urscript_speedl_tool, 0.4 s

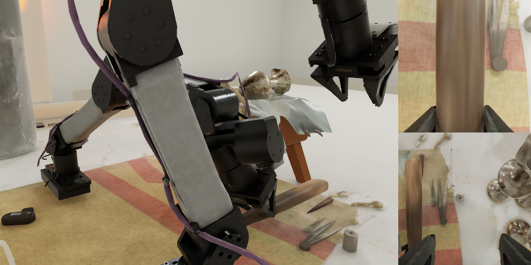R 251 71 506, 44 83 35, 62 0 -78, 49. L 125 305 578, 50 82 28, 69 -19 -70, 33. Camera 388, 0 25 97, 100 0 0

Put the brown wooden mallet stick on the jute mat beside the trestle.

speedl(in_tool([0.000, 0.000, 0.000, 0.00, 0.00, 0.00]), a=5) # right
rq_move(113) # right
speedl(in_tool([-0.024, -0.009, 0.043, 0.03, 0.02, -0.02]), a=5) # left
rq_move(255) # left
